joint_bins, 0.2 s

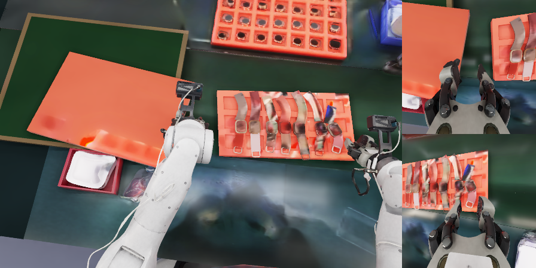R joints -73 -64 97 -89 -52 -11 60, 522 -360 112, 67 22 -71, 12 -97 -19, 36. L joints 61 -98 -71 -89 101 19 -79, 523 121 129, 53 9 -84, 4 -100 -8, 37. Camera 210 50 1023, 29 4 -96, 13 -99 0

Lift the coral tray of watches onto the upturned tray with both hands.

167 131 116 181 129 115 134 73 110 108 132 178 134 151 154 73
